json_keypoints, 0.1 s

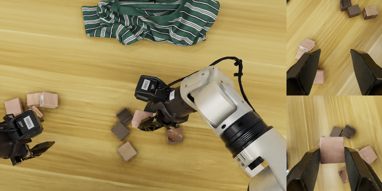R 277 7 101, -15 56 -81, 95 -14 -28, 31. L 223 188 96, 43 -45 -78, -78 -61 -8, 44. Camera 93 -19 774, 32 5 -95, 16 -99 0
{"right": {"points": [295.4, -60.9, 198.2, 252.3, 10.4, 108.0, 301.3, 3.4, 93.8]}, "left": {"points": [171.1, 241.2, 190.3, 198.0, 168.2, 93.5, 247.9, 207.4, 98.8]}}

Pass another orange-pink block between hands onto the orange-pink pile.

{"right": {"points": [296.6, -75.4, 197.5, 264.9, 8.9, 117.5, 282.7, 5.2, 109.1]}, "left": {"points": [163.2, 229.4, 191.1, 200.3, 146.1, 106.8, 250.6, 185.6, 114.5]}}
